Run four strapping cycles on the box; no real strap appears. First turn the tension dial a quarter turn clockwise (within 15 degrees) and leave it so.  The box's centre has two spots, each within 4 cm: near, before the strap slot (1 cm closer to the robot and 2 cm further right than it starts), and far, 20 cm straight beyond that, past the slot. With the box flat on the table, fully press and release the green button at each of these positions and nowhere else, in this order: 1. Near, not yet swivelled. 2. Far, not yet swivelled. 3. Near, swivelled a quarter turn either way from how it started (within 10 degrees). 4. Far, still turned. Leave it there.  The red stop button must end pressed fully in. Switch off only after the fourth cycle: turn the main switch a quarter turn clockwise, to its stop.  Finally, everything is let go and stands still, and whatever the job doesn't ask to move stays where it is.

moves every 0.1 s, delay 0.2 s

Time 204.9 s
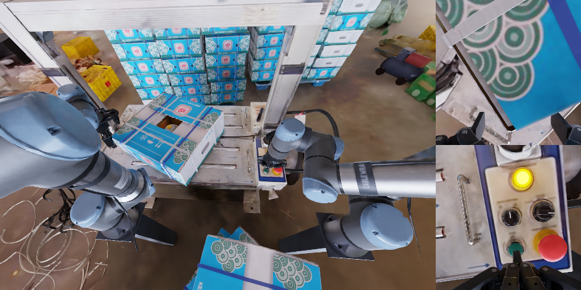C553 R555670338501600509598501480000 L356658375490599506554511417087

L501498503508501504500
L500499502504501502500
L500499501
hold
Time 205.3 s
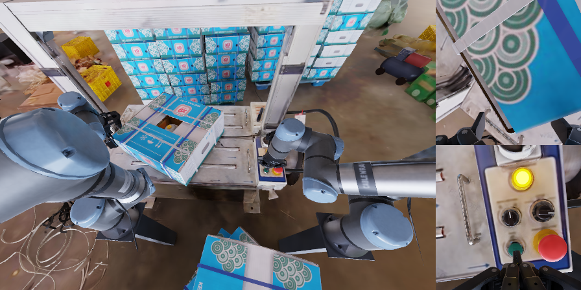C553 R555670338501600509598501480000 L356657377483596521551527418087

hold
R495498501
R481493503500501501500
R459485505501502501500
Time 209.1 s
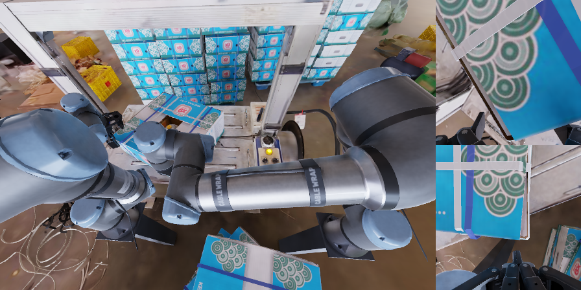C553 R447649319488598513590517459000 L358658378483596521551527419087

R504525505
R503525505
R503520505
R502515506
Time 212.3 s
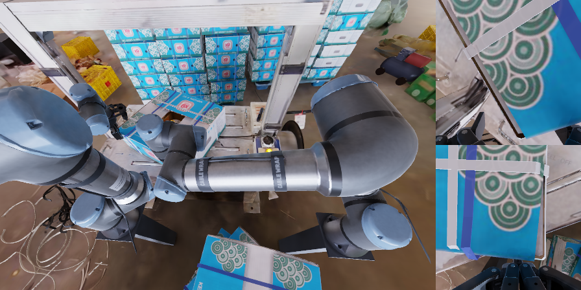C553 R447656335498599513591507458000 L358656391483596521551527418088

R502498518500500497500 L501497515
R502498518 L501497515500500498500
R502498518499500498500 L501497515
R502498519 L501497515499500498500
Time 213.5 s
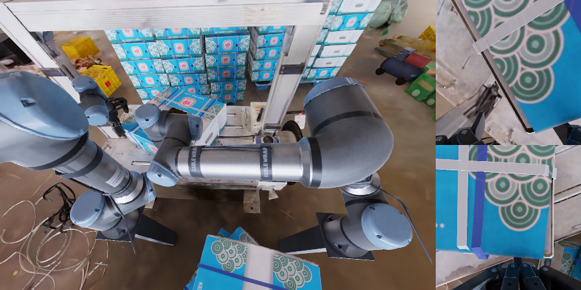C553 R447654343502599511591503458000 L358656399486597518553523418088

L500501494
L500500495
L499499497
L499499498
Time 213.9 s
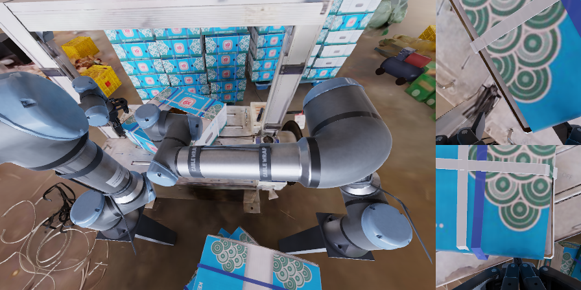C553 R447655343502599511591503458000 L359656398486597518553523418087

hold
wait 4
L505503498
L510507496
R499500500500501499500 L514510494500501499500
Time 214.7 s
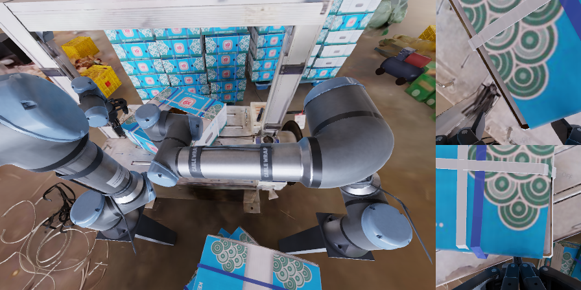C553 R447655342501599511591503458000 L358656398486597519552523418087

L514509495
R504504497 L511507496
R509507494 L508505498
R513509491 L506503500
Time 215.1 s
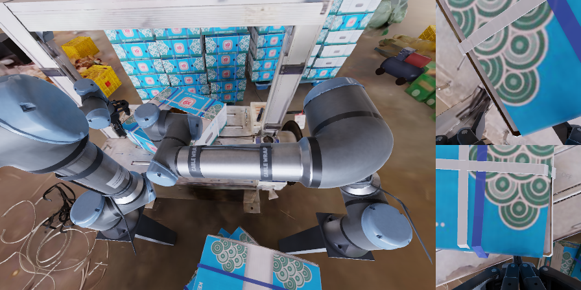C553 R447654342502599511590503457000 L361658396487597519552523418087

R516510489 L504503501
R517509489 L504502501
R513508493 L503502501
R509507497 L502502501
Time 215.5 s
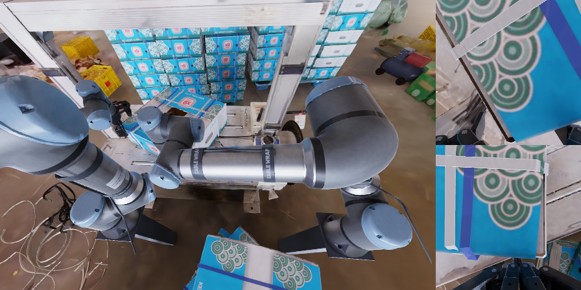C553 R450657340503599511590502457000 L362658396487597519552523418087

R505504501 L501501502
R502502503 L500500502
R501499504 L500499503
R500498505 L499498504
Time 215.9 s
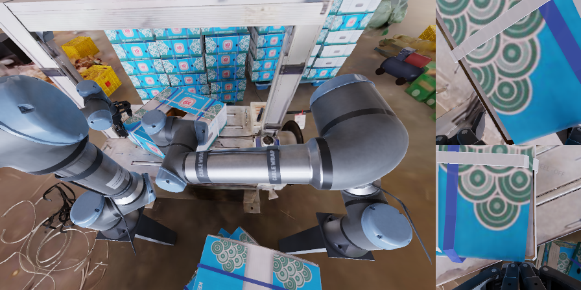C553 R452658339502599511590502457000 L363659396487597519552523418087

R500498506 L499497505
R499497507 L499497505
R500498508 L499497505
R500498509 L499497506
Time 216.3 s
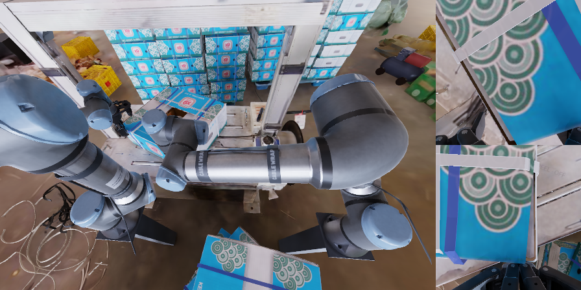C553 R452658340502599511590502457000 L363658397487597519552523418087

R500497510 L499496508
R500497511 L499496509
R500497512500500499500 L499496509
R501498513 L500497510500500499500
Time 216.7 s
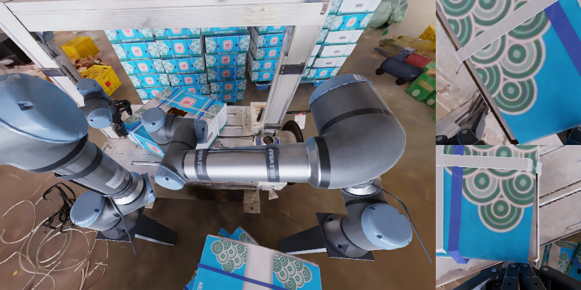C553 R452657341502599510590502457000 L362658398487597518552523418088

R501498514 L500497511
R501498515 L501497512500500498500
R501499516500500498500 L501497513
R501499516 L501497513
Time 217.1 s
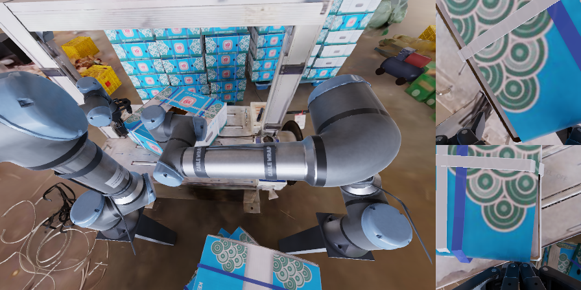C553 R451657343503599510591502458000 L362657400487597518552522418088

R502499516 L501497513499500498500
R502499516500501498500 L501497513
R502499516 L501497513
R502499516 L501497513
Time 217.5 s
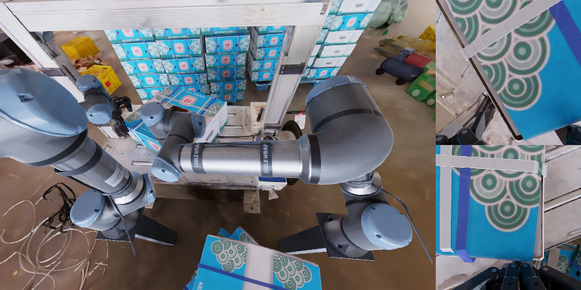C553 R451656346504599509591500458000 L362657402489598518552521418088

R502498516 L501496513
R502498516 L501496513
R502498516 L501496514
R500500500 L500500500
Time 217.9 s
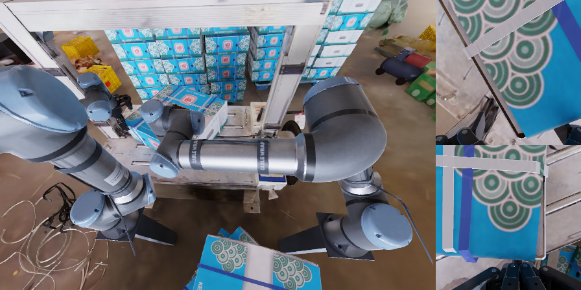C553 R451656349505599509590499457000 L362656405490598517553520417088

R500500500 L500500500
L500502493
L500503488
L499503489
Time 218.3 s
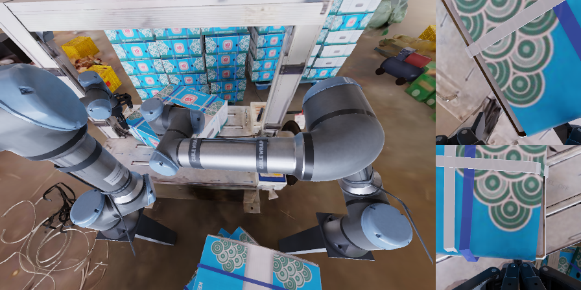C553 R451656349505599509590499457000 L362656406490598517553520417088

L499502492
L500501495
L500500498
hold
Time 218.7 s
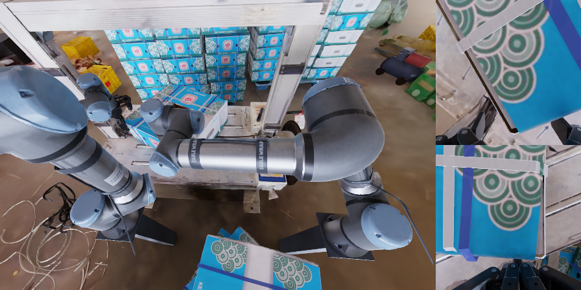C553 R451656349506599509590499457000 L362657404490598517553520417087

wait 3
L504503503
R499500499 L507507506
L509509507
R504503497 L507508506
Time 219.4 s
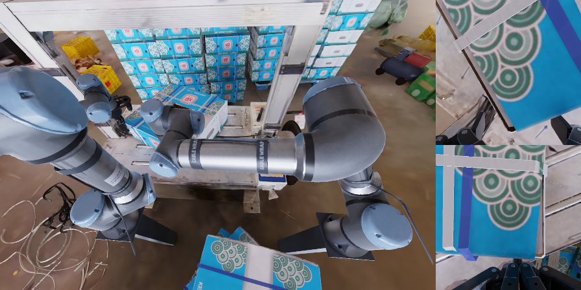C553 R451656349505599510590499457000 L363657403490598517553520417087

R508507495 L505506504
R511509494 L503503502
R509507497 L501501502
R506504499 L500500503
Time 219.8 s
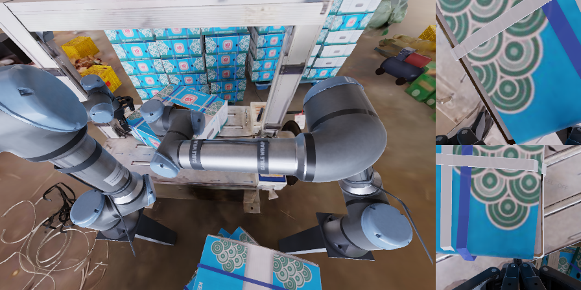C553 R452656348505599510590499457000 L364659405490598517553520417087

R503502502 L500499503
R501500504 L499498504
R500499505 L499497504
R500498506 L499496505
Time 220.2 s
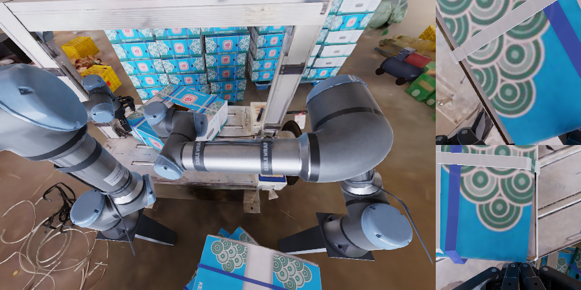C553 R454658348505599510590499457000 L365659405489598517553520417088

R500498507 L499495506
R500499508 L499495507
R500499509 L498494507
R500499510 L498494508
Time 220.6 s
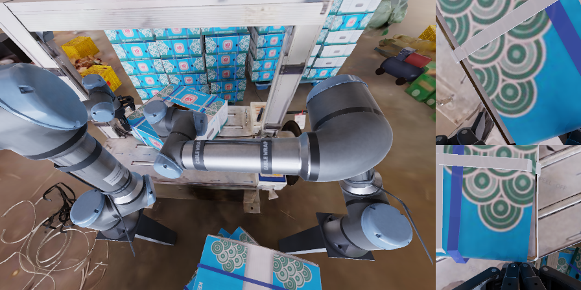C553 R453657349505599509590500457000 L364659406490598517553520417088

R500499512 L499494509
R501499513 L499495509
R501499514 L500495510
R501500515 L500495511
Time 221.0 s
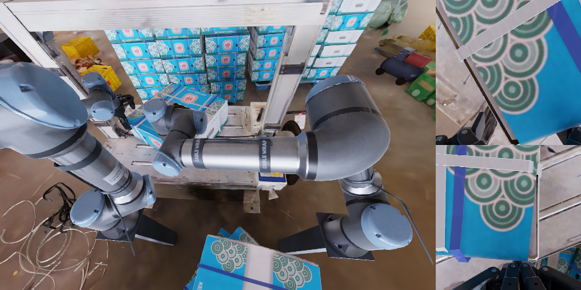C553 R453656350505599509590499457000 L364658408490598517553520417088

R501500515 L500495511
R502500516 L500495512
R502500516 L500495512
R500500500 L500500500
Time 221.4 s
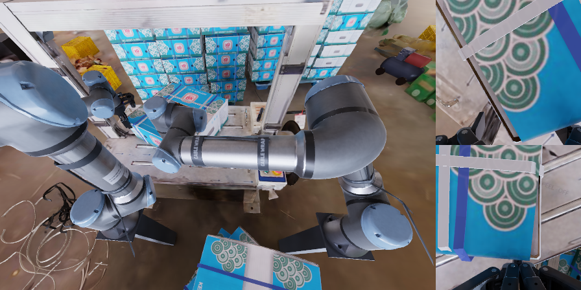C553 R453656352505599509590500457000 L364657410489598517553520417088

R500500500 L500500500
L500502493
L500502493
L499501493
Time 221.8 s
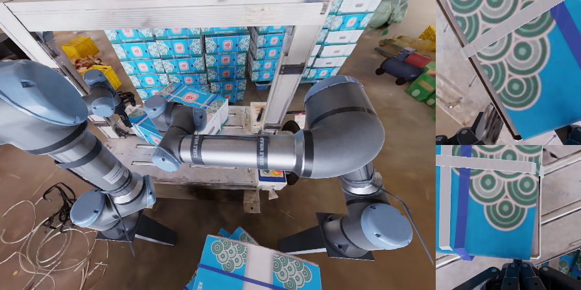C553 R453656353505599509590500457000 L364657411489598517553520417087

L499500495
L499499497
L499499498
hold
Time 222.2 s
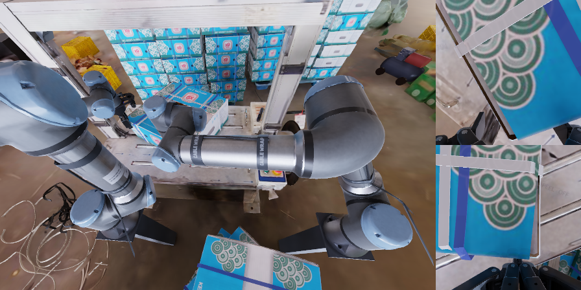C553 R453656353505599509590499457000 L364658410490598517553520417087

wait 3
R499500500 L502504502499501500500
R499500499499501501500 L505507504
R502505498 L505507504
R506511497 L504506504
R507512498 L502504503
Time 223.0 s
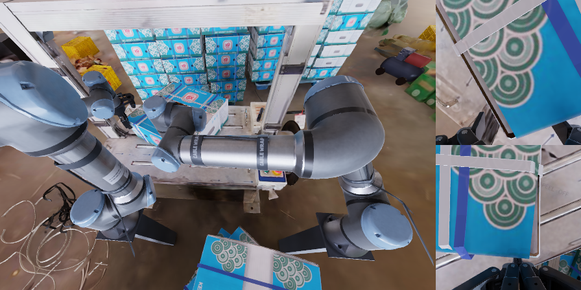C553 R453656352505599509590499457000 L364658409490598517552520417087

R506508500 L501501503
R504503502 L500500503
R502500503 L499498504
R501498505 L499497504
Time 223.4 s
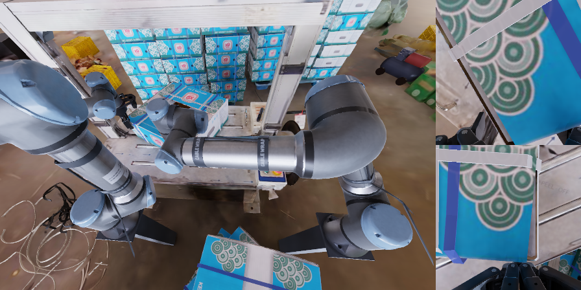C553 R454658352505600509590500456000 L365659410490598517552519417087

R500497505 L499497504
R499497507 L499497504
R500497508 L499496505
R500497509 L498495506
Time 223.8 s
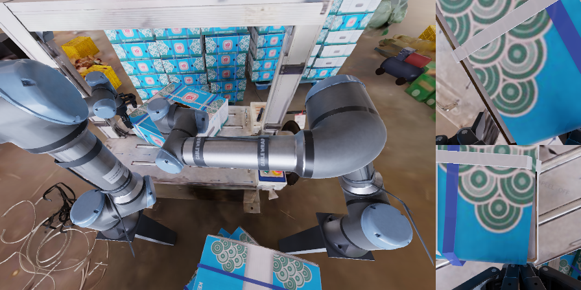C553 R454658352504600508590500456000 L365659411490598516552519417088

R500497510 L498495507
R500497511 L498495508
R500497512 L499495509
R501498513 L499495509
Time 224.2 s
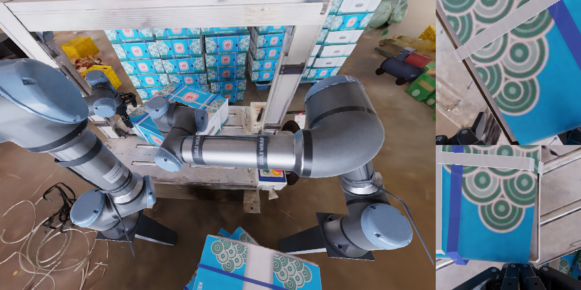C553 R453658353504600508590500456000 L365659412490598516552519417088

R501498514 L500495510
R502498515 L500495511
R502498516 L500495511
R502498516 L500495512
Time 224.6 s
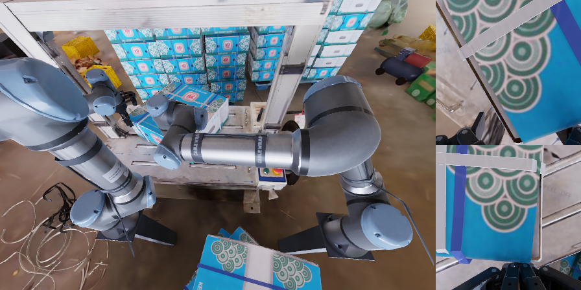C553 R453657355504600508590500456000 L365658414490598516552519417088

R502498517 L500495512
R502498517 L500495512
R502498517 L500495512
R502498517 L500495512
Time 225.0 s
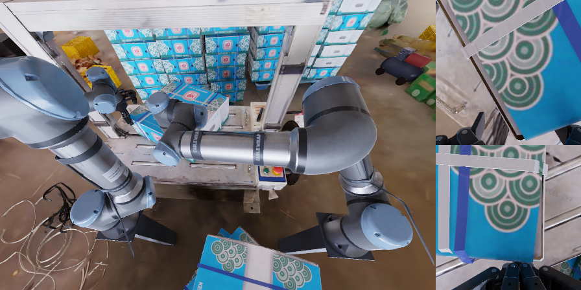C553 R453657358504600508590500456000 L365657417490598516552519417088

R502498517 L501495512
R502498516 L501496511
R502499514 L501496509
R502499513 L500496509
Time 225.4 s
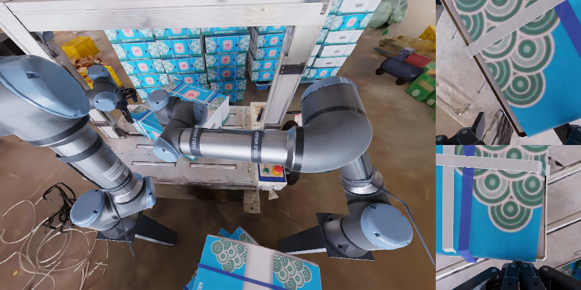C553 R453656361504600508590500456000 L365656419490598516552519417088

R502499513 L500497508
R502499512 L500497508
R503499512 L500497508
R503499512 L500497507
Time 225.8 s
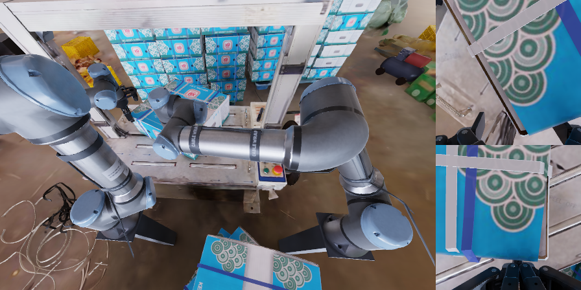C553 R452656363504600508590500456000 L365656421490598516552519417088

R503499512 L500496507
R503499511 L500496506
R502499511 L500497506
R502499510 L500497506
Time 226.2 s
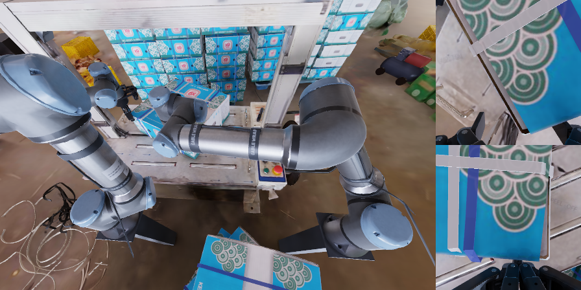C553 R452656364504600508590500456000 L365656423490598516552519417088

R502499510 L500497505
R502499509 L500497505
R502500509 L500497505
R503500509 L500497504
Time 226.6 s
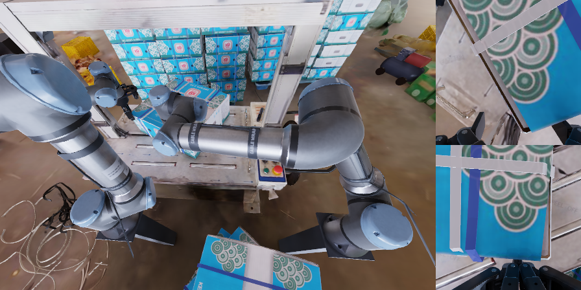C553 R452655366504600508590500456000 L365655424490598516552519417088

R503500509 L500497504
R503500509 L500497504
R503499509 L500498505
R503499509 L500498505
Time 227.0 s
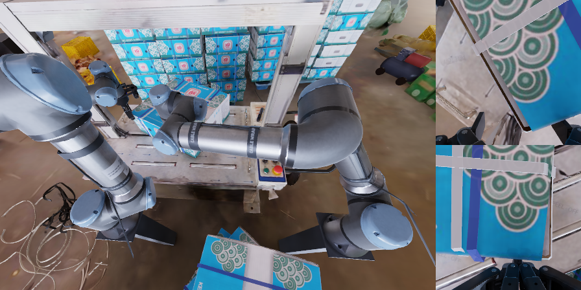C553 R452655367504600508590500456000 L365655425490598516552519417088

R503499509 L500498505
R502500508 L501498504
R502500507 L501498503
R502500506 L501498502
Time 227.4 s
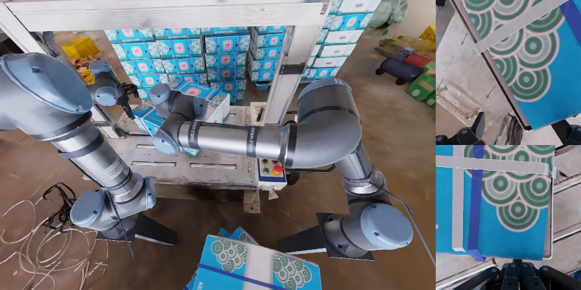C553 R452655368504600508590500456000 L365655426490598516552519417088

R502500506 L500498501
R503500505 L500498501
R503500505 L500498501
R503500505 L500498501
R503500505 L500498501
R503500505 L500498501
R503500505 L500498501
R503500505 L500498501
R503500505 L500498501
R503500505 L500498501
R503500505 L500498501
R500500500 L498499498
R497500495 L496499495
R495501493 L495499493
R495500492 L495494493
R495500492 L496490494
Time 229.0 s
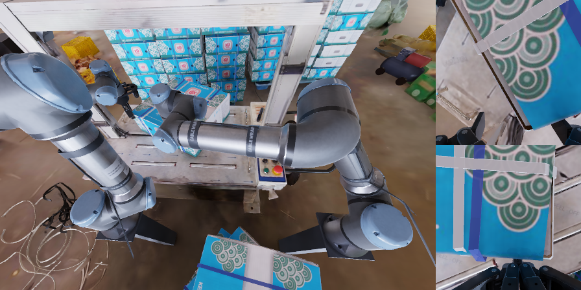C553 R452655368504600508590500456000 L364655426490598516552519417087

R496499494 L498487496
R497499495 L499486497
R498499496 L499485499
R499499497 L499485499
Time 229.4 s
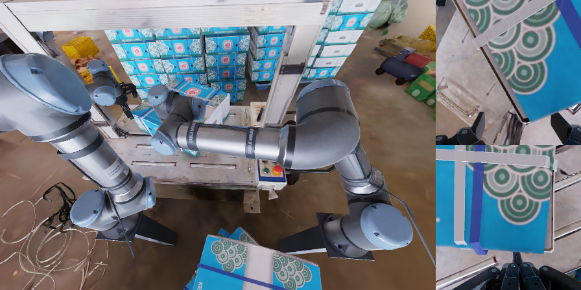C553 R451655366504600508590500456000 L364653424490598516552519417087

R499499497 L499486500
R499499498 L499487500
R499499498 L499488500
R499499499 L499489499
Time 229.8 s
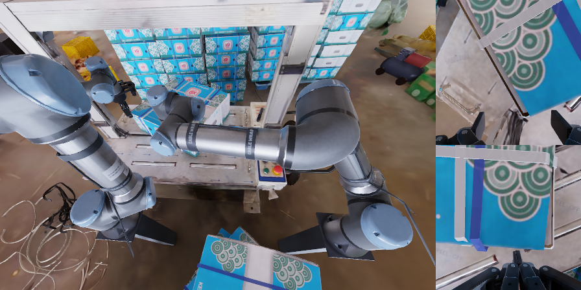C553 R451655366504600508590500456000 L364650424490598516552519417087

R499499499 L499490499
L499490499
R500499499 L499491499
L499492500
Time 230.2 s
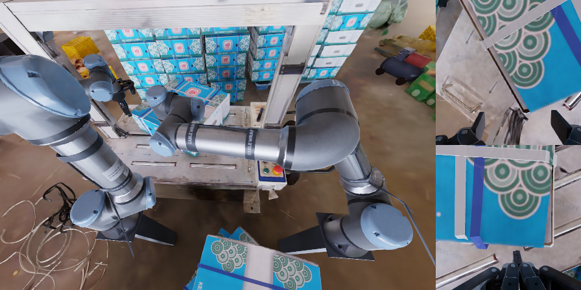C553 R450655365505600508590500456000 L364648424490598516552519417087

L499493500
R500499499 L499493500
L499493499
L499493499
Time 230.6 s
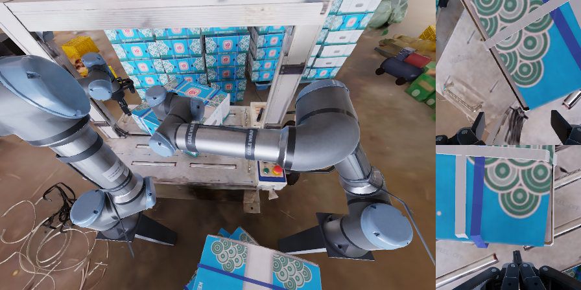C553 R450655365505600509590500456000 L364647425490598516552519417087

L499493499
R500500499 L499493499
R499500499 L499494500
L499494500
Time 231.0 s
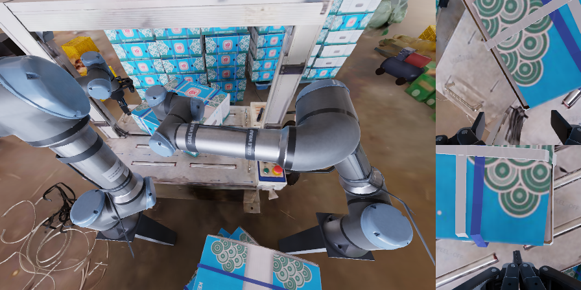C553 R450654365504600509590500456000 L364646424490598516552519417087

L499494500
L499493499
L500494499
L500495499
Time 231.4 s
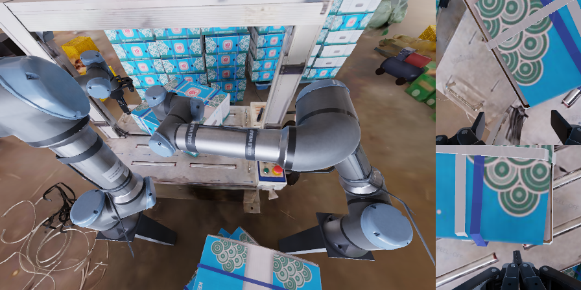C553 R450654364505600509590500456000 L364645425490598516552519417087

L499496499
L499497499
L499498499
L499498500
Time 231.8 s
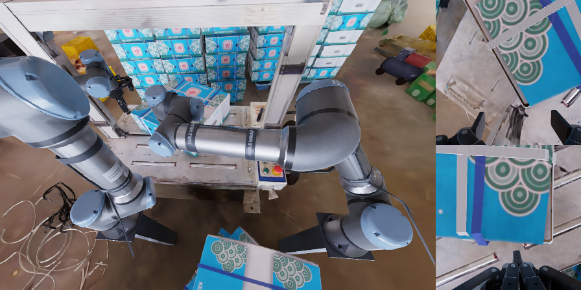C553 R450654365504600509590500456000 L364644424490598516552519417087

hold
hold
hold
hold
